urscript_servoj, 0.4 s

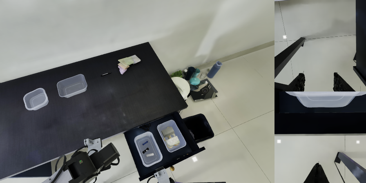R joints 98 94 21 -10 24 75, 46 -109 -66, 40 15 -90, 35 -94 -1, 0. L joints -54 68 50 -67 -11 -69, 138 173 101, 20 5 -98, 25 -97 0, 35. Camera 77 14 832, 49 -2 -87, -3 -100 1
servoj([1.7035, 1.6473, 0.3653, -0.1671, 0.4158, 1.3174]) # right
rq_move(255) # right
servoj([-0.9400, 1.1893, 0.8684, -1.1715, -0.1873, -1.1980]) # left
rq_move(161) # left

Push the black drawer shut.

servoj([1.6993, 1.7191, 0.3777, -0.0965, 0.4618, 1.3165]) # right
servoj([-0.9394, 1.1893, 0.8683, -1.1717, -0.1858, -1.1975]) # left
rq_move(158) # left
